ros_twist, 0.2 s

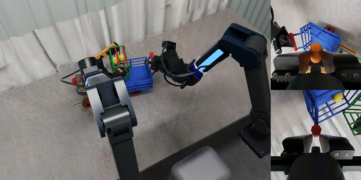R 473 -114 175, 89 -7 -45, 29 84 46, 17. L 416 80 208, 28 -68 -67, 24 73 -64, 22. Camera -169 354 1037, 51 -29 -81, -51 -86 -1

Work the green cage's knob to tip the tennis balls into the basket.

right_twist: {linear: {x: 0.003, y: 0.005, z: 0.005}, angular: {x: -0.05, y: 0.03, z: -0.03}}
right_gripper: {position: 0.000}
left_twist: {linear: {x: 0.032, y: 0.082, z: 0.098}, angular: {x: 0.00, y: -0.01, z: 0.01}}
left_gripper: {position: 0.000}
